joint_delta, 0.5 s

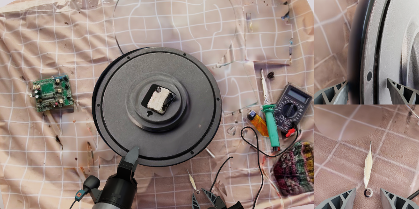R joints -104 -67 35 -56 24 -14 -14, 165 -102 12, 57 29 -77, 47 -88 1, 23. L joints 114 -89 -73 -68 -84 -1 -1, 265 50 75, 68 -25 -69, 66 -21 72, 38. Camera 302 -5 741, 13 1 -99, 0 -100 -1

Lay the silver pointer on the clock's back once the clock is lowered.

R550585499423495561597501 L500500500500500500500472
